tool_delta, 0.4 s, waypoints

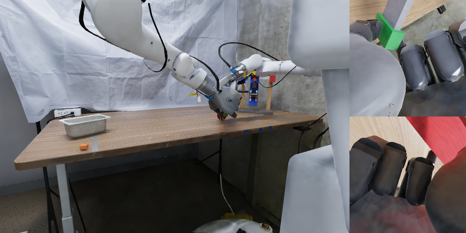R 239 117 895, 2 98 -17, 98 -5 -18, 49, tips -75 -136 221, -74 -198 222, -31 -144 124, -10 -148 122, 4 -150 111. L 216 140 773, 27 38 88, 94 9 -33, 13, tips -47 149 222, -46 172 223, -23 143 133, -3 147 129, 11 154 117. Camera 228, 0 20 98, 100 0 0

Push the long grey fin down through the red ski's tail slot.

R500500501499500500454t500500500i500500500 L514499503500502500487t500500500i500500500m500500500
